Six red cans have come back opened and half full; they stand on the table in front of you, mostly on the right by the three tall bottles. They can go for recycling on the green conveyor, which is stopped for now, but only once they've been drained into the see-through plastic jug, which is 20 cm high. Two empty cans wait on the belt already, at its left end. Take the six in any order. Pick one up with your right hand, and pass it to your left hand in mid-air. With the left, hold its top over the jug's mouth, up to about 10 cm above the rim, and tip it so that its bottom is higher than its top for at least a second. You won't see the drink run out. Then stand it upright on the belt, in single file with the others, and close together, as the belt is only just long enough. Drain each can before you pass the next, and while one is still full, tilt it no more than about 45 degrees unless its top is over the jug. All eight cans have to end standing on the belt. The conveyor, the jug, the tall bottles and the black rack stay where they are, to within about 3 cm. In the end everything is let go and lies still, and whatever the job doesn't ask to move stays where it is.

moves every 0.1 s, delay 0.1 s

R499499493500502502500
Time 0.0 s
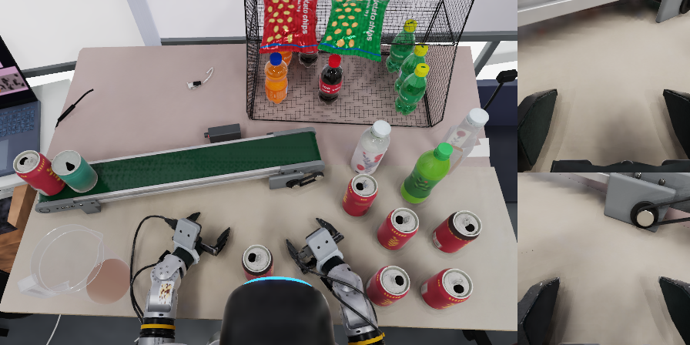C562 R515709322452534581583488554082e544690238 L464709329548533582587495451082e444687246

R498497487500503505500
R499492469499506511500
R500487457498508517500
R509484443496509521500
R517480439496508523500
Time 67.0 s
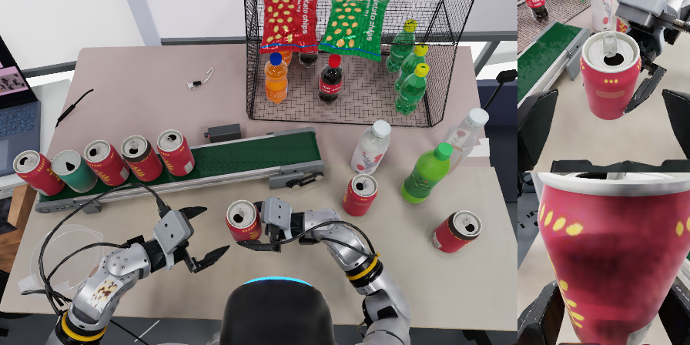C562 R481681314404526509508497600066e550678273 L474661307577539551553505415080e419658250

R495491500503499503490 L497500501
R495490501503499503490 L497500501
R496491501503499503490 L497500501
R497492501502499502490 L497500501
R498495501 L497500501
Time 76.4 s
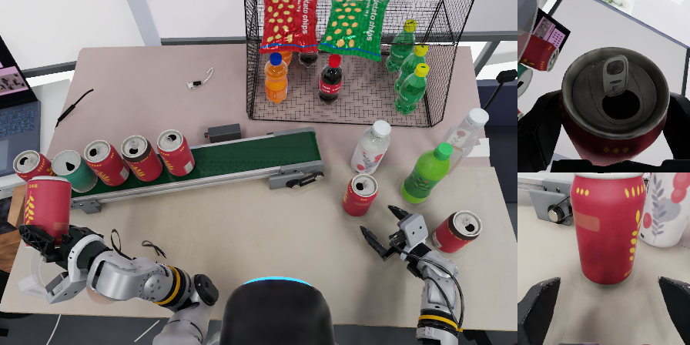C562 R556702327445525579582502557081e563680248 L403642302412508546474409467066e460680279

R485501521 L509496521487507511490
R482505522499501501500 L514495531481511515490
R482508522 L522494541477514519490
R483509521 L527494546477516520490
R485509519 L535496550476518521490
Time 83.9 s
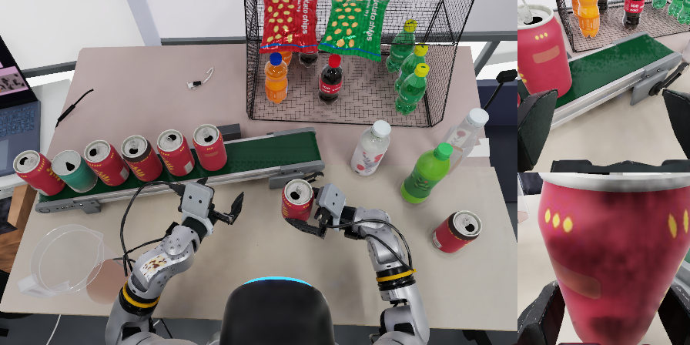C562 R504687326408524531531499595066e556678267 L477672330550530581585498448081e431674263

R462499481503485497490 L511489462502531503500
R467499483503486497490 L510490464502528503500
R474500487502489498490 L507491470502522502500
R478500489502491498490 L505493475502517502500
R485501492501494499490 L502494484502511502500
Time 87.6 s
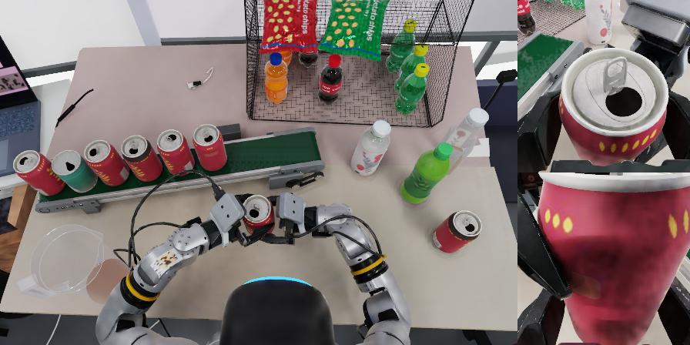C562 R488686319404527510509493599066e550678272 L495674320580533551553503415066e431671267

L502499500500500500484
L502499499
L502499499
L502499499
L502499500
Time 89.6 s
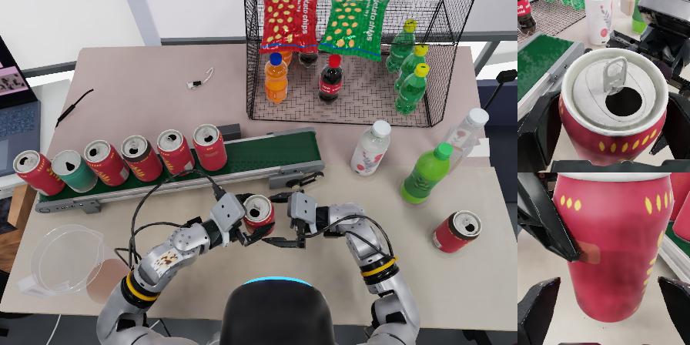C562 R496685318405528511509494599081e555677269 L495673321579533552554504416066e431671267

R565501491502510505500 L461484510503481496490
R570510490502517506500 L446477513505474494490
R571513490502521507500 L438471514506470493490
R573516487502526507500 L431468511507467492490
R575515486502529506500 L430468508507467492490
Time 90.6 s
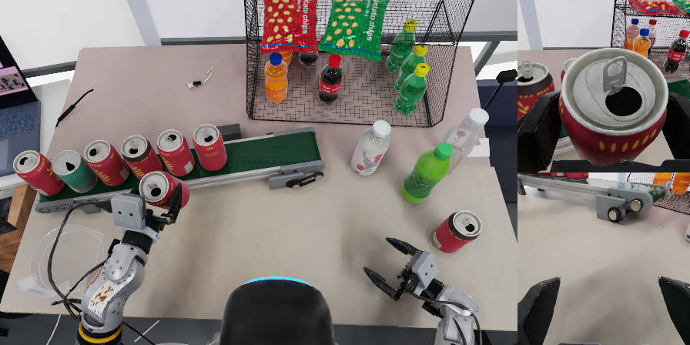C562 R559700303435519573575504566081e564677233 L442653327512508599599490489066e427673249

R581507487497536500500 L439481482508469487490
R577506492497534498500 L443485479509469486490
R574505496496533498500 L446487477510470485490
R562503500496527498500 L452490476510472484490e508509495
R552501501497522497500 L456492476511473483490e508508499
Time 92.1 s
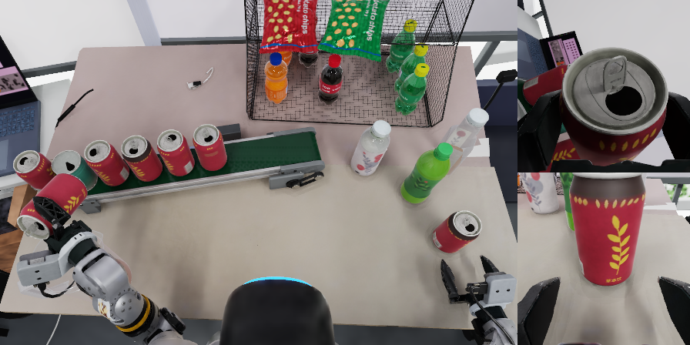C562 R599702302491524597600502509081e566676233 L398644309418500558519405526066e448684266

L508496495523490483490
L509492494524491484490
L511493492525492485490e521493518
L511492491525493486490e520492516
L511492492523494489490
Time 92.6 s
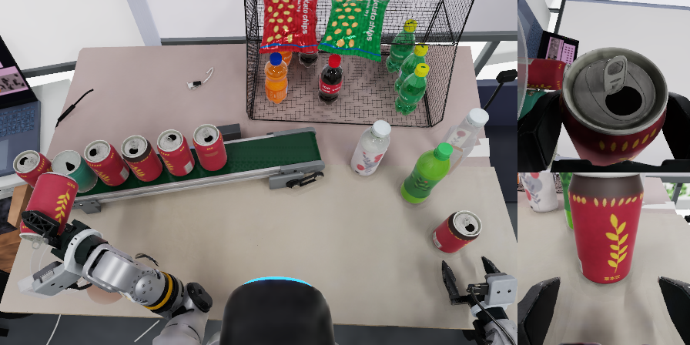C562 R599702301491524597600502509081e566676233 L400644304411508544486402489066e459681276

L511491494521496491490
L509492497515498495490
L507491500510499499490
L506492503504500501490
L506492504501501503490
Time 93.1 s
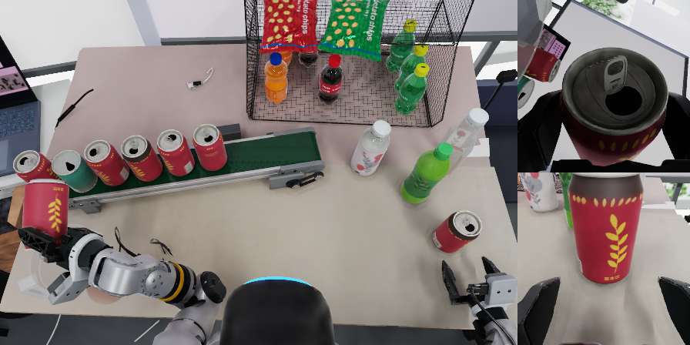C562 R599702301491524597600502509081e566676233 L401644300409511540475409466066e464679280

L505492506500502504490
L506492507499503504490
L506492507499503505490
L505494507499503504490
L503496504499502503490
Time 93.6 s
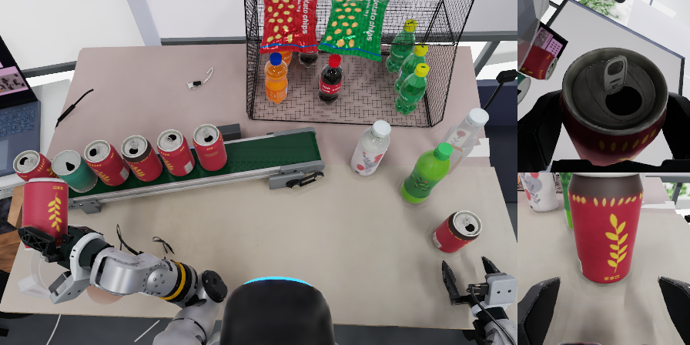C562 R599702301491524597600502509081e566676233 L402642301409508541477409466066e465678280

L502498502
hold
hold
hold
hold
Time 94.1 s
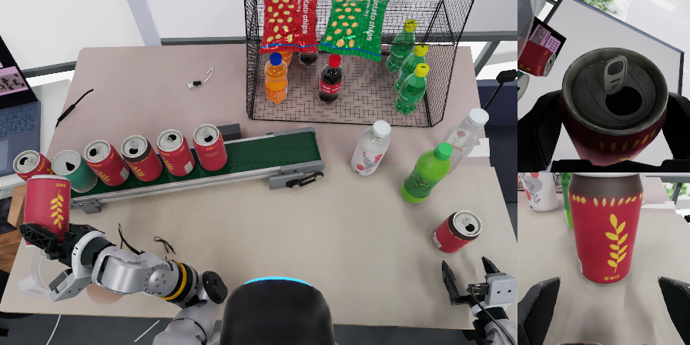C562 R599702301491524597600502509081e566676233 L403642302409507541478408467066e464679280

R498499508500501500500 L502499504497502502490
R497498517500503500500 L504497508494504504490
R494500525 L510493520487508509490
R493501530 L515491529481511513490
R494505529 L524491540477515517490
R497507526499501500500 L530490544476516519490
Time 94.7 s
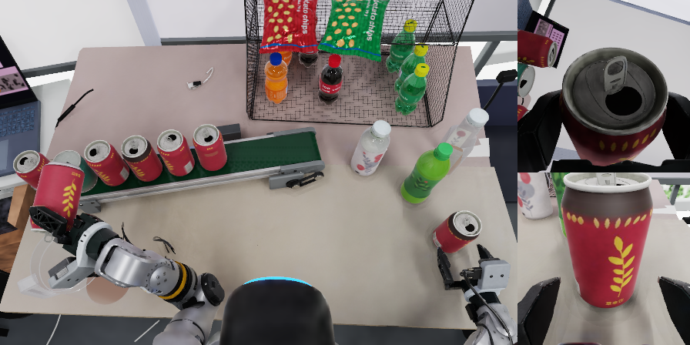C562 R599702310493524597600502506081e566677237 L407639308413504549486402484066e463679280

R497508522 L538491548476517519490
R497507520 L542492549477516520490
R497505515 L548493550478517520490
R497504511 L551493549478517521490
R498502506 L556494547479517521490
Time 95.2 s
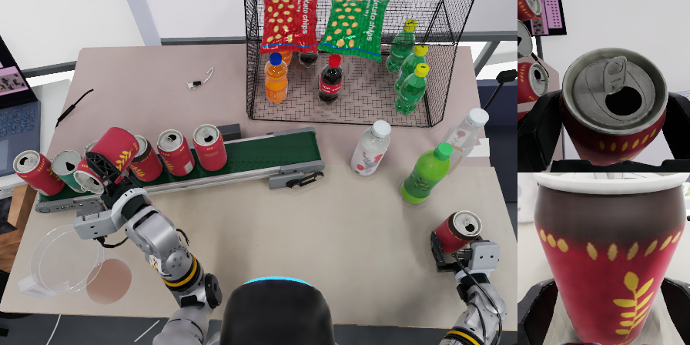C562 R598704318495525597600502505081e566677245 L424636329429500570517403518066e463678281

R497500505 L558497546479516522490
R497498504500499500469 L559500543479516522490
R497497504501498500469 L560502542479516522490
R497497504501498500481 L559505538479515521490e519481513
R497498503501499500485 L559508535479515521490e521480513
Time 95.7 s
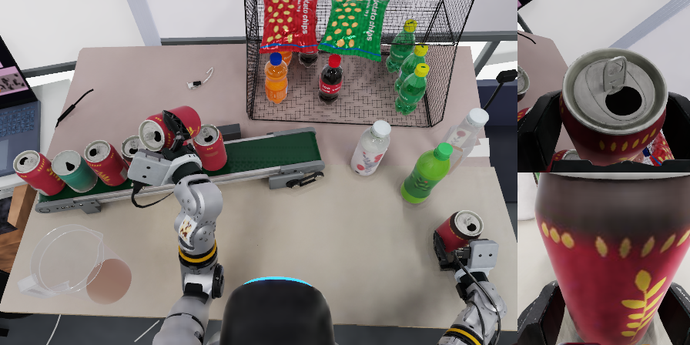C562 R598705319495526596600503505066e566677246 L454636349451505587558427537066e466671287

R497498503501499499485 L555512531479514522490
R498498503501499500485 L550514528480513523490
R499499502 L544522525480512523490
R499498501 L539527523480512523490
L529534519481511523490
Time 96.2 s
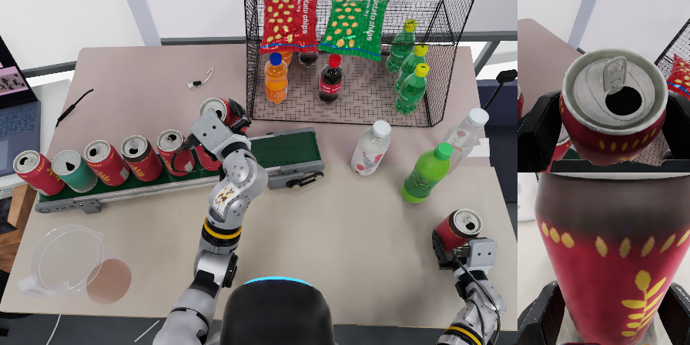C562 R598705319494526596600503506066e566677247 L474644360465518592584462539066e472664291

L522537517482511522490
L513535513486509518490
L506531510490507514490
L503523507495505508490
L501520505498504504490
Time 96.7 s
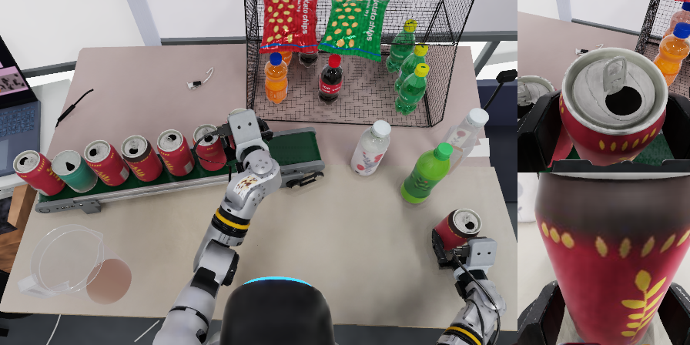C562 R597704319493525597600502506066e566677247 L483663366473532591596498529066e472663291

L500513504500503501490
L500508504
L500503503503501499490
L499502503504500498490
L500499503504501498490
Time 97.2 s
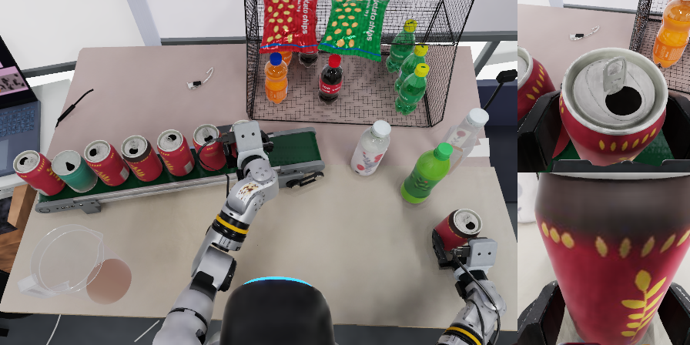C562 R597704319494525597600503506066e566677247 L483673366477535591597504523066e471666290

L500498503504500497490
L500499502502500498490
L500499501
hold
hold
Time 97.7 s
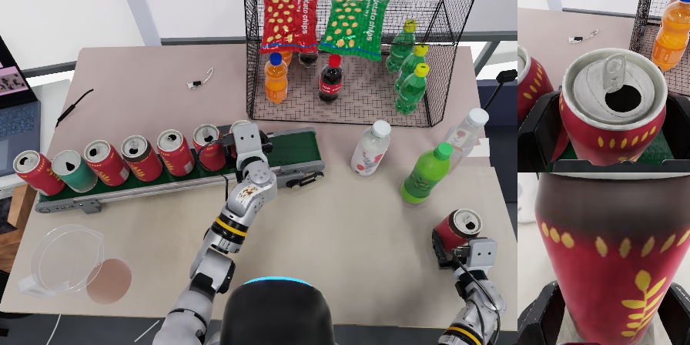C562 R597704319494525597600503506066e566677247 L483674367477532592597503523066e470667289

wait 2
R500494500500498499490 L501499500501500498514
R499488500500495499490 L501499500501500498507
R491482500499490499490 L501499500501500498505
R485476502500486499490 L499495501
R465475504500479500490 L501493495
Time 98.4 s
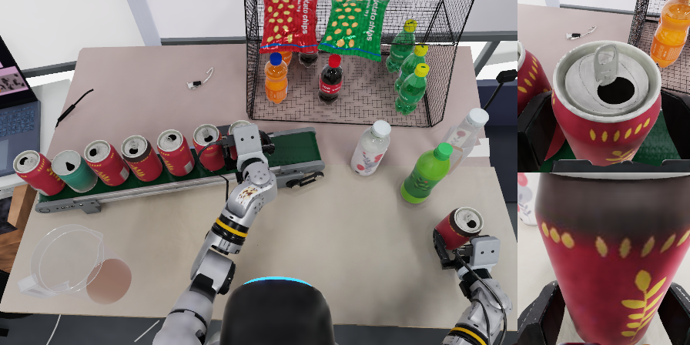C562 R595700319485526595599502515066e567675246 L483675367478533592597501523073e470668288

R451476507500475500490 L503492489
R435480507500471500490 L507489473
R430482508500470500490 L511487461500502500500
R426485506500471500490 L512487457502510499508
R425487505500472500490 L509489459505518498508
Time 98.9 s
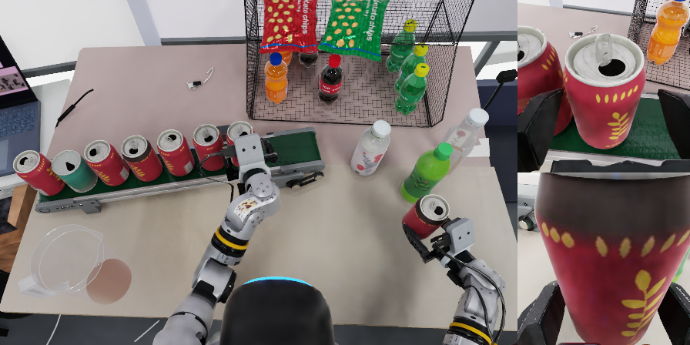C562 R570692323449525582585503553066e568674246 L485671356481532593598499521076e467673284

R424489503500473500490 L505494464507527497505
R424491501500473500490 L506497467507533496500
R424493499500474501490 L506499468506536498500
R424495497500474500490 L505498468505537498500
R425497495501475499490 L502497465503537500500
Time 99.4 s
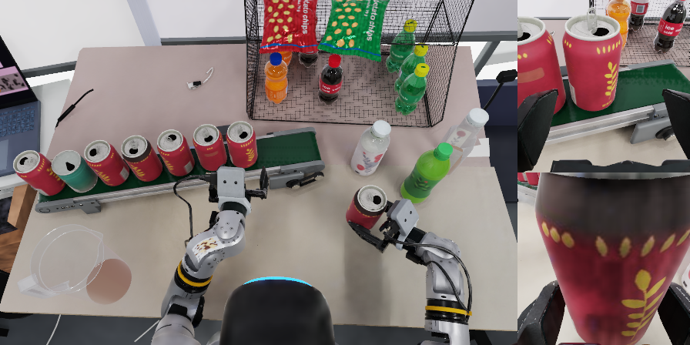C562 R537687324421524556558502581066e566675253 L484671341523525594597497477081e450680273

R426497494501476498490 L500495463502536500500
R426498492502477498490 L498492459501535501500
R427498491502477498490 L497491456500534502500
R433499490503479498490 L496489457500530503500
R439499490503481497490 L496488460501526503500
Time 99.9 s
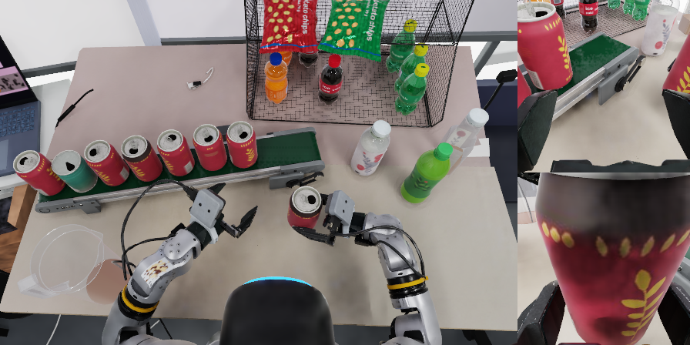C562 R508685322407523529529499596066e560677263 L483671325563527573575501434081e431674262

R451500491503485497490 L496489468501520502500
R459500493502488497490 L495491474501516502500
R472500496502492498490 L495493483500510502500
R480499498502495498490 L495495489500506502500
R490499501 L496497495
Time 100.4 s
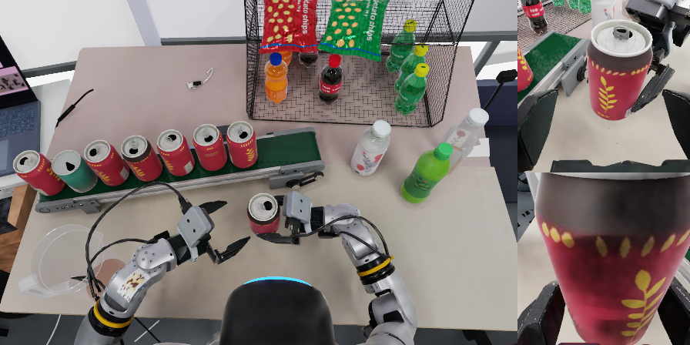C562 R490685319404525511510495599066e552678271 L483668313580530552554504416081e424668255

R494497502 L495499498
R496496502 L495500501
R497496502 L495500502
R497496502 L495500502
R498497502 L495501502
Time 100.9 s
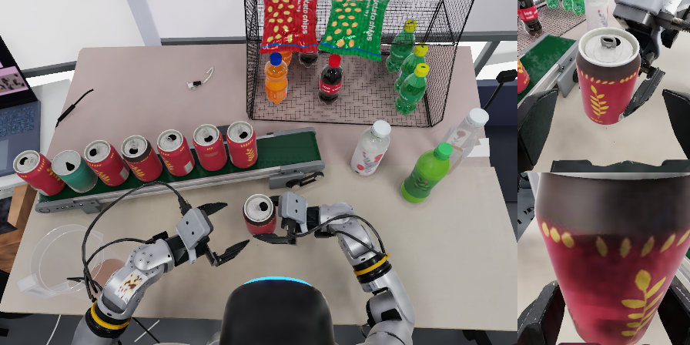C562 R489685319404526510508494599066e551678272 L482667311581530550552505414081e424667254

R499498501 L496500502
L498500501
hold
hold
hold
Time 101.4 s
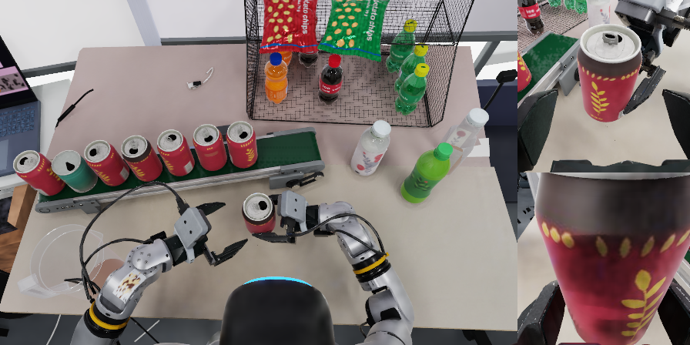C562 R488684319404526510508494599066e551677273 L482667312580530551552504415081e424667255

L510502507
L519504513
L518506510
L516511508
L515510509
L517508511
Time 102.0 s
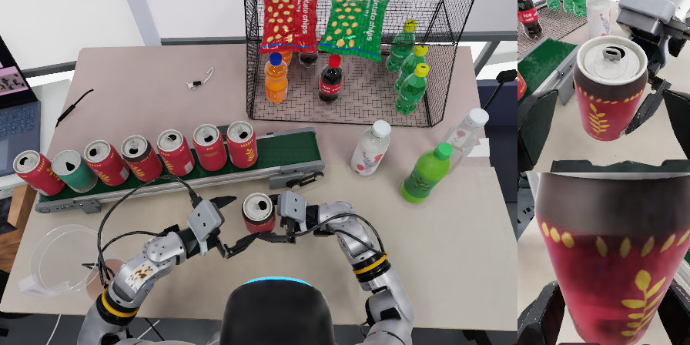C562 R488684319404526510508494599066e551677273 L489667316581529551552504415081e426668261

L513509509
L511508507
L509506506
L508505505
L507504505
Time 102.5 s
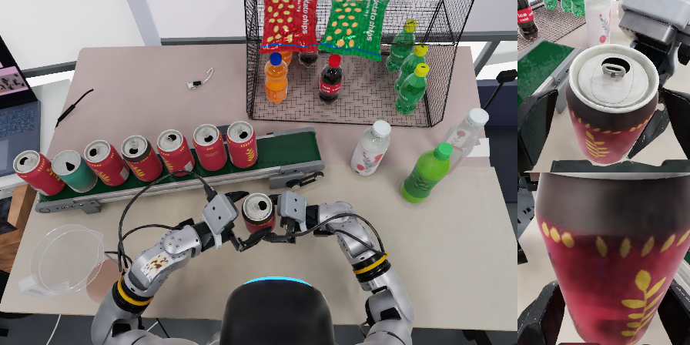C562 R488684319404526510508494599066e551677273 L493670319581530551553503415081e430670266

L508504505
L506502504
L505502503
L505501502
L504500502501500500469
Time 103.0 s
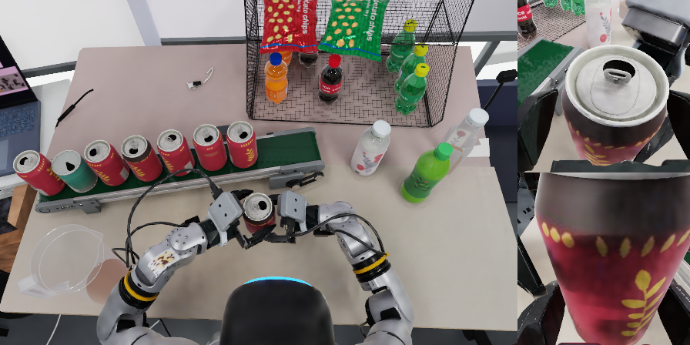C562 R488684319404526510508494599066e551677273 L495671320580531551553503415081e431671268

L503500501501500500469
L502499501501501500481
L502499501501500500484
L502499501501500501484
L502499501501500501484
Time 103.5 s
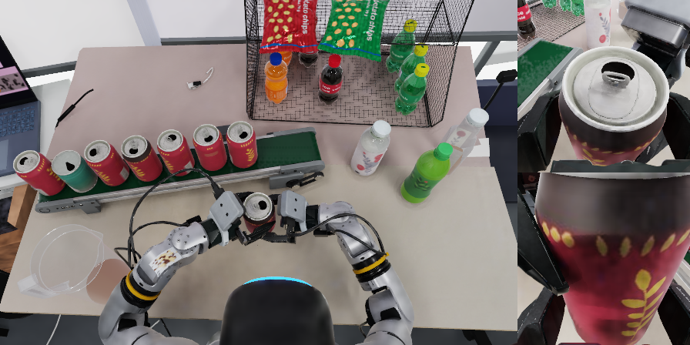C562 R488684319404526510509494599066e551677273 L496671320581531551553502415067e432671268

hold
hold
hold
hold
hold
R499500499500499500517
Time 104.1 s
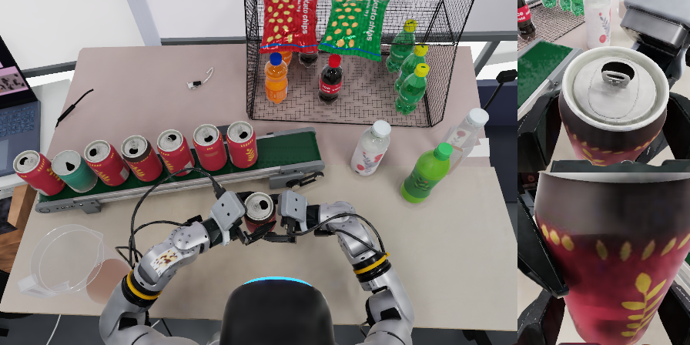C562 R489684319404526510509494599066e551677273 L496671320580531551552503415067e432671268

R499500499500500500517
R499501500499500500513
R501504500 L500498499
R502504501 L500498499
R502503501 L500498500
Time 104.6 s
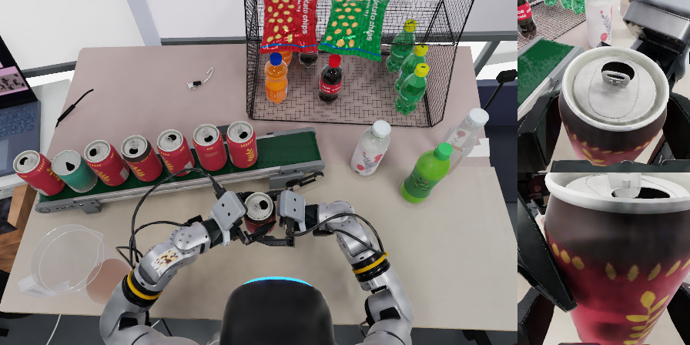C562 R488683319404525509508493599081e551677273 L496672321580532551553503415067e432671268

R502503501 L500498500
R509500500
R516498499
R535491498 L494497502501497499490
R549485496501501501500 L489495504501494498490
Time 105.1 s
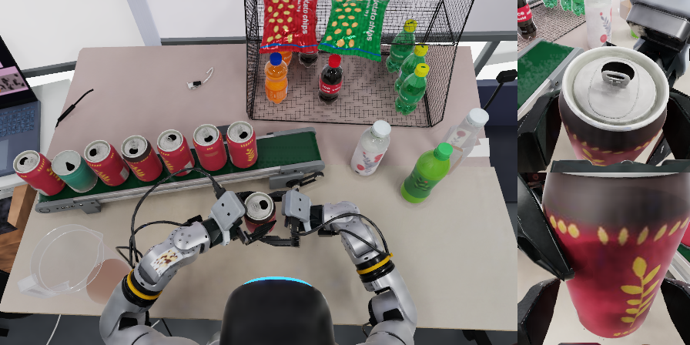C562 R492684319404527510509495599081e554677271 L496671321580531551553503415067e432671268

R564484498501507502500 L473490509503486497490
R569484500500512503500 L462485513504479495490
R572484502500517503500 L448480515505472494490
R574484503500519502500 L442475515506469492490
R569486503501520502500 L436474512507467492490
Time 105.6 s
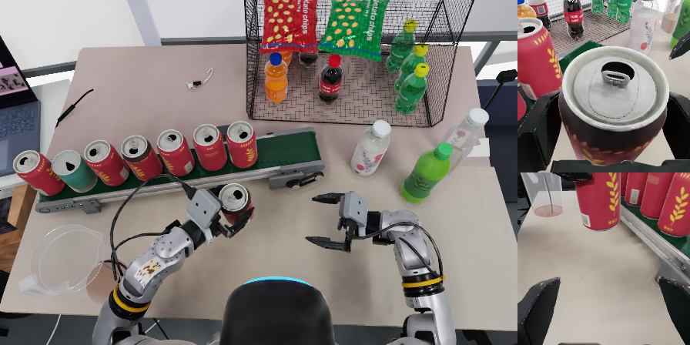C562 R523680317407527526527499596081e566672260 L479666327561523576578503437067e429673261

R564486504501520501500 L434475510507466492490
R552488503501517501500 L435475505507466491490
R545489502501515500500 L435477502507466490490
R531493501501510500500 L435480496506467490490
R522494500501507500500 L436481492506467490490
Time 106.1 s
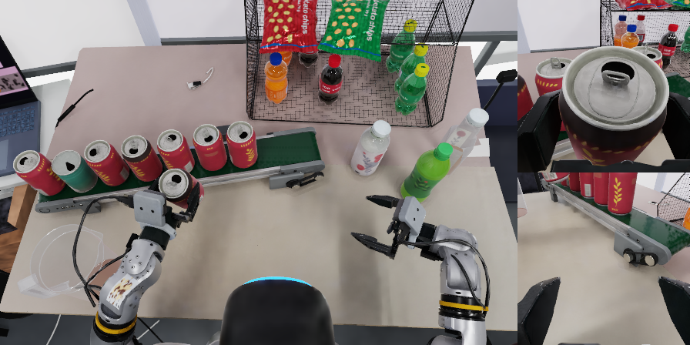C562 R544677318416526547549500587081e571669251 L450656330516508598599495484067e429675253

R512496500501504500500 L438482487507468489490
R508498500 L440484484508468488490e503504491
R505498500e504493498 L443485479509469487490e503504491
R504499500e504493498 L446485477510470487490
R503500499 L450487475511471485490
